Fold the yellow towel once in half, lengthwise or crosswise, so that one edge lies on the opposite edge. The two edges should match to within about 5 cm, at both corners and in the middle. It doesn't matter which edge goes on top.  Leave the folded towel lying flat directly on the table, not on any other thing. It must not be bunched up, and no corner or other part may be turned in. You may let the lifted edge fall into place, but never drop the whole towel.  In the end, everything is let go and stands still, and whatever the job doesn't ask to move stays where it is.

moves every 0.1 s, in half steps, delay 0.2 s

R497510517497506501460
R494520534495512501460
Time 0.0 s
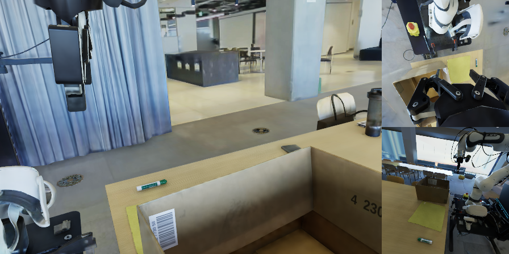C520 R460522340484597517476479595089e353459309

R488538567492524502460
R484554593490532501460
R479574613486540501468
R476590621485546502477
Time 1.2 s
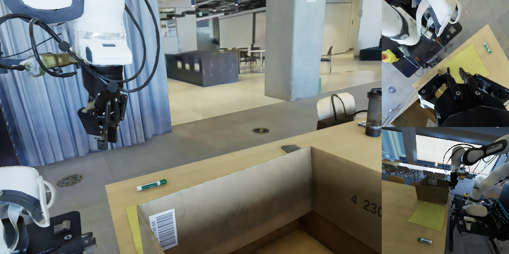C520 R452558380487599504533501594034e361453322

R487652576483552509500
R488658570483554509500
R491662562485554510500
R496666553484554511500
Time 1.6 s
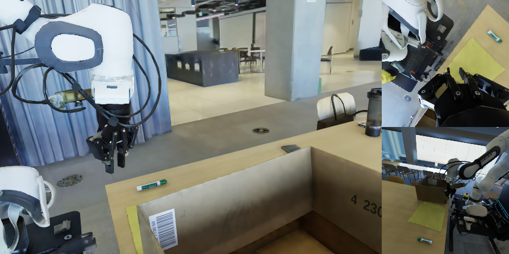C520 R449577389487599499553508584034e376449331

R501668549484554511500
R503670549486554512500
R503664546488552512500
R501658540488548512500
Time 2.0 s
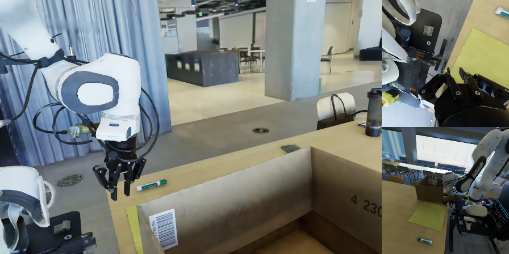C520 R448603395484598492575517564034e405451343

R502638532489542510500
R502618527490536508500
R505588522492526505500
R508564519493520503500
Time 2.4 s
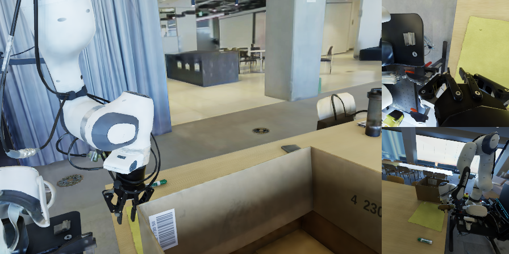C520 R447622397478597491585523547034e428459351

R510538515496512500500
R511518513497506498500
R510508511
R509502508
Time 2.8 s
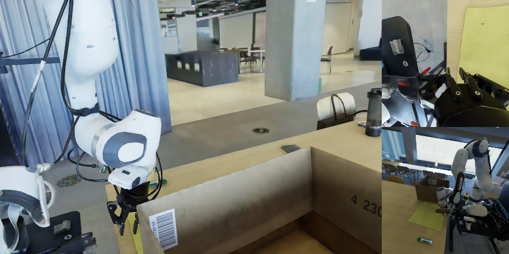C520 R446632399474596490588527538034e437467356

R509500505
R508502502
R506502501
R503502502
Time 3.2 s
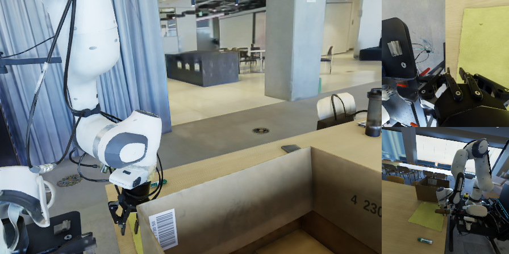C520 R447632400475596490589527537034e437467357

hold
hold
hold
hold
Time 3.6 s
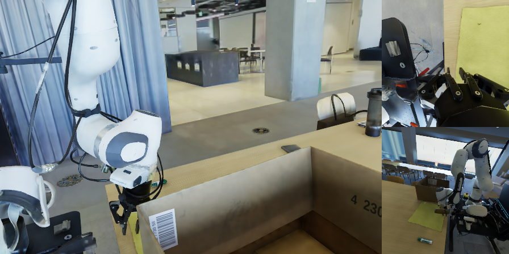C520 R448632400476597490589526537034e437468358

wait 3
R503502502500504500500
R504506505
R506510509500508500500
R508512510500508500500
R506516509500508500500
R503520507
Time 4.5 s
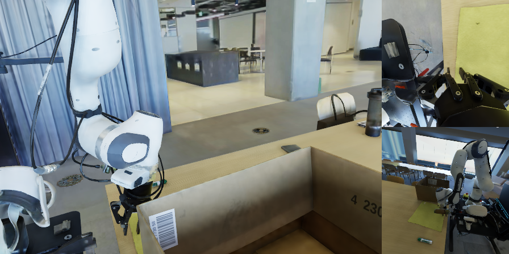C520 R448633400476596490590526535034e438468358

R499520506
R499522506
R499522506
R500520504
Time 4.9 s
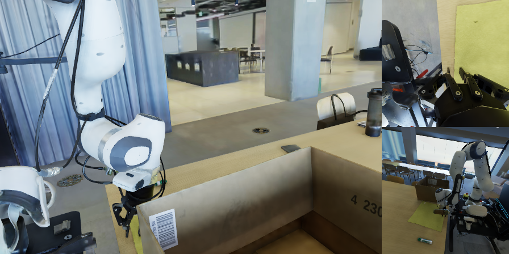C520 R449635401475596490591527533034e439470359

R500500500500500500500
hold
hold
hold
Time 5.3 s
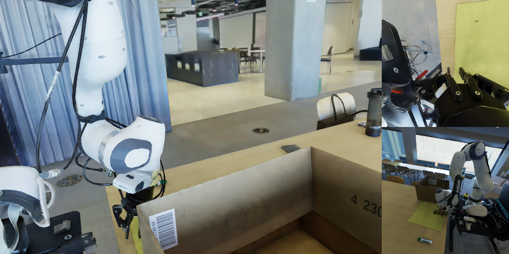C520 R449636401475596490591527533034e440471360

R500500500500500500466
R500500500500500500466
R498500499500500500470
R498500499500500500479
R498500499500500500488
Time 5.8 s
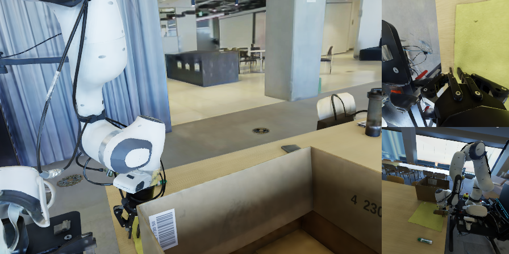C520 R449636401475596490591527533012e440471360

R498500499500500500492
R498500499500500500492
R498500499500500500492
hold
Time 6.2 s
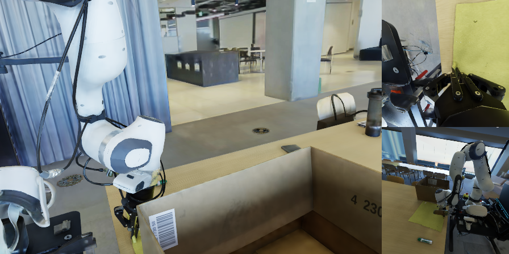C520 R449636401475596490591527533009e439470360

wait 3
R498490499
R498480499
R504454500
R508428502
R517406503
R524394503
R521414496
R512440491
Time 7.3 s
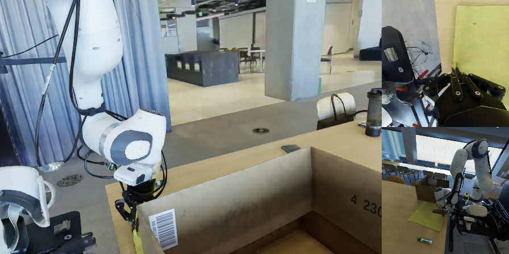C520 R451630403476596490591526531009e437468359

R503466488
R494480487
R492486486
R496486491
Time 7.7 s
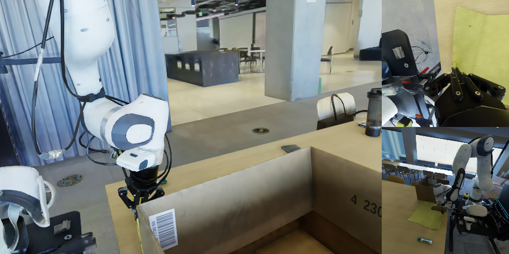C520 R453623403477597490591525532009e432463355

R500488493
R501490498
R500494500
hold
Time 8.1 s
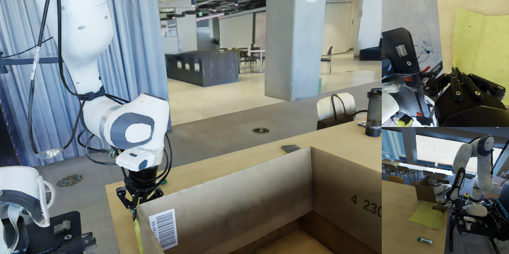C520 R453622402475596490591527533009e431462354

hold
hold
hold
hold
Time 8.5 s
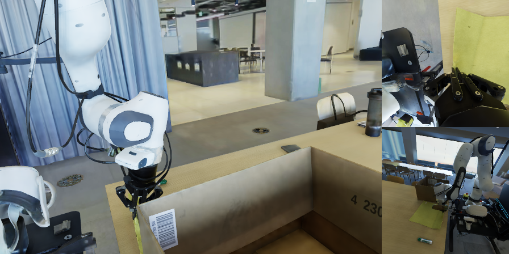C520 R453621402475596490591527533009e430461353

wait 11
R509482505
R517462510
R540428519
R559398526500500500492
R584380534
R602374540501502498492
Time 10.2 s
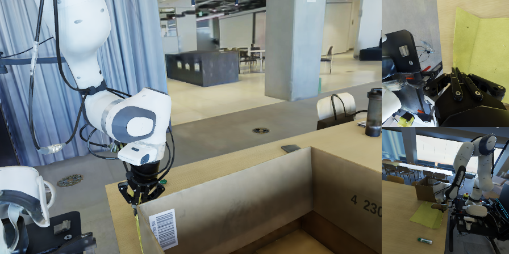C520 R456615404475596490591527532009e428460352

R619390546
R632408549
R641438552
R651464556501500503492
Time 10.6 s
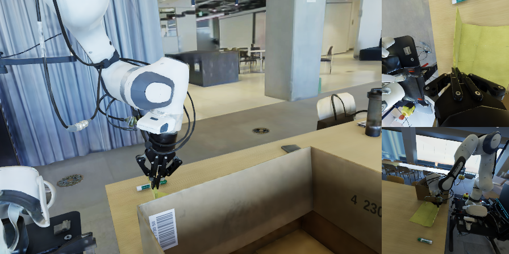C520 R472597411476597491592525531009e426458350

R659502558
R664530561498500503492
R664560561
R660580564
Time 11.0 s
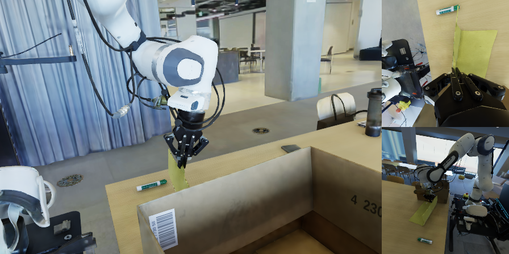C520 R492591419476597493592525530009e434464353

R649602562496500502492
R641616561
R622624553
R606632545496500500492
